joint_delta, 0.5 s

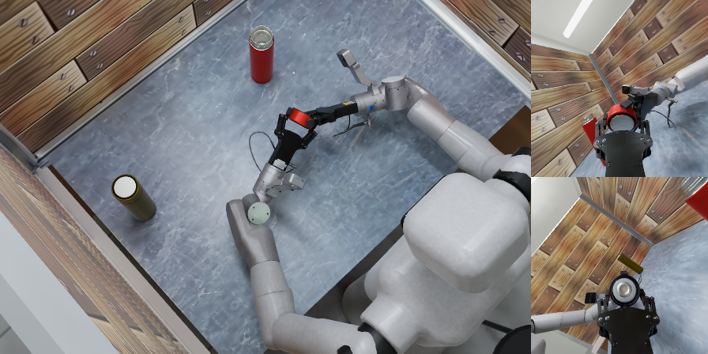R joints 4 22 -4 -85 59 43 53, 448 -117 177, 43 89 13, 56 -16 -81, 69. L joints -29 14 48 -62 -16 -48 -28, 457 -107 181, 24 -91 34, -79 -39 -47, 68. Camera 137 357 1508, 20 -21 -96, -72 -69 0

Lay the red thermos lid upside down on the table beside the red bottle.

R518489496507502509488460 L500500500500500500500460
